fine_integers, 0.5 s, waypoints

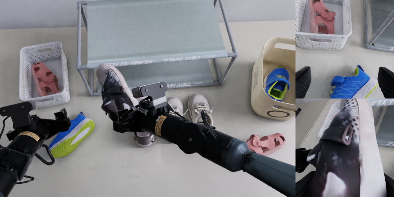R 270 68 232, 48 69 -54, 46 -73 -51, 71. L 280 290 160, 74 2 -68, 17 -97 16, 87. Camera 9 8 855, 43 0 -90, 0 -100 0
26953,6787,23197,-22503,-3460,-8638,7068,28019,29037,16005,27875,3336,12294,8698

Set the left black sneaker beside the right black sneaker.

23134,13206,11321,-21175,2798,-8201,3025,28023,29023,16022,27865,3328,12306,8818
